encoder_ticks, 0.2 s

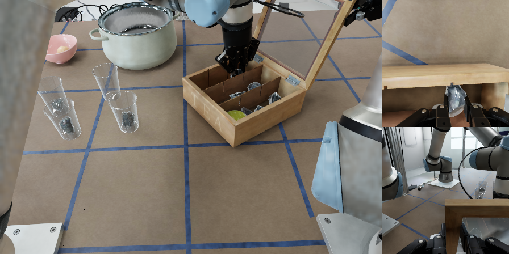R joints 58 -59 80 -40 -65 -172, 463 -367 239, -50 82 -29, 86 52 0, 24. L joints -123 -130 -82 -50 86 -65, 534 -159 49, 6 -12 -99, 50 -85 14, 24. Camera -146 -13 534, 70 0 -71, -3 -100 -3
2705,1377,2953,1598,1312,92,24,644,563,1115,1474,3030,1314,24

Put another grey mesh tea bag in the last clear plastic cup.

2705,1377,2953,1598,1312,92,0,654,634,1123,1396,3029,1324,0
